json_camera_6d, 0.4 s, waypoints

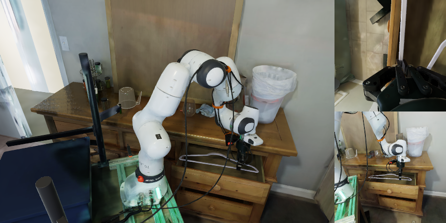R 388 304 1208, -9 95 30, 19 -28 94, 11. Camera 817, 0 -85 -52
{"arm": {"position": [0.388, 0.304, 1.208], "rotation": [-0.978, -0.143, 0.152, 0.187, -0.278, 0.942], "gripper": 0.011}}

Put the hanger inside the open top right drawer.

{"arm": {"position": [0.411, 0.362, 1.297], "rotation": [-0.995, -0.071, 0.065, 0.093, -0.530, 0.843], "gripper": 0.000}}
